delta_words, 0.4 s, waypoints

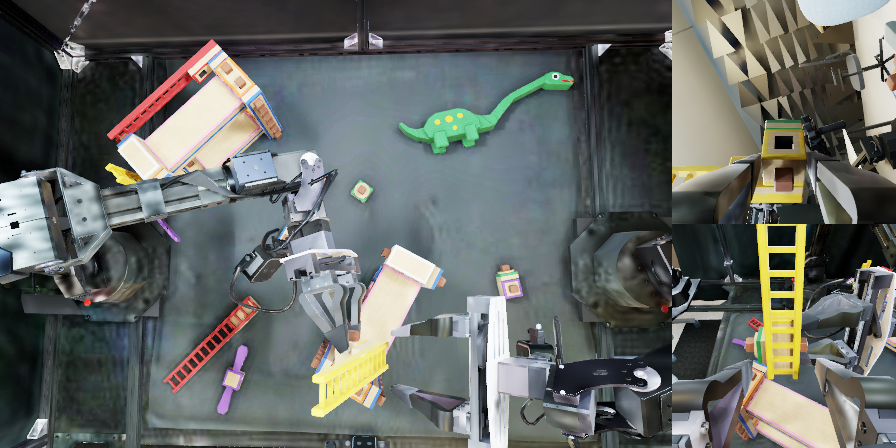R 45 512 -98, -84 55 2, 2 0 100, 52. L -18 549 -82, 23 -7 -97, 32 95 0, 30. Camera 862, -6 99 10, 100 6 0

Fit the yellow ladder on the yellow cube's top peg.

R right 14 up 6 away 1 tipaway 0 open 1 L right 0 tipaway 0 close 30
